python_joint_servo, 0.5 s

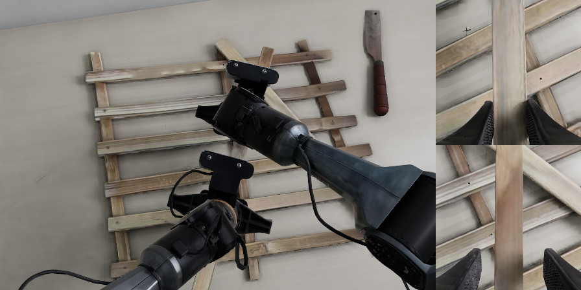R joints 37 119 -86 -21 57 74, 389 -103 98, 30 -17 -94, -46 -89 1, 52. L joints -56 111 -69 15 37 -42, 257 -33 85, 33 -16 -93, -45 -89 0, 27. Camera 83 12 873, 34 -7 -94, -19 -98 0
right.servo_j([0.645, 2.077, -1.510, -0.365, 0.999, 1.293])
right.gripper.move(0.052)
left.servo_j([-0.983, 1.941, -1.211, 0.266, 0.638, -0.735])
left.gripper.move(0.027)

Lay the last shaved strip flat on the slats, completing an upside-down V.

right.servo_j([0.649, 2.097, -1.470, -0.378, 0.941, 1.327])
left.gripper.move(0.002)
